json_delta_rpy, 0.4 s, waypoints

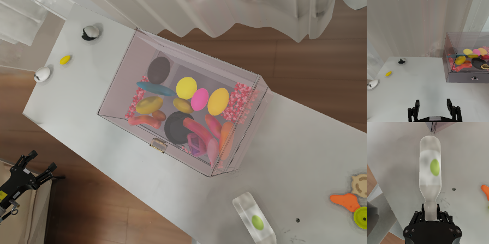R 51 -144 64, 39 21 -90, 57 -82 6, 26. L 252 442 249, 74 -29 -60, -37 -93 0, 69. Camera 300 -198 847, 10 38 -92, 5 -93 -37

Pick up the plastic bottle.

{"right": {"position": {"x": 57.0, "y": 75.4, "z": 0.3}, "rotation": {"roll": 4.3, "pitch": -2.3, "yaw": 26.2}, "grip": 0.00}}
